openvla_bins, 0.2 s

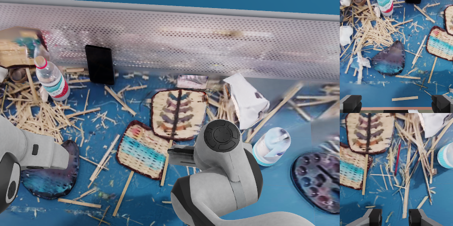R 96 132 1075, -1 31 95, 99 11 -3, 30. L -319 112 963, 1 31 95, 100 6 -3, 78. Camera 1252, 0 -32 -95

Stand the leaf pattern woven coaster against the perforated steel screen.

112 128 143 129 129 130 97 128 128 128 128 128 128 255
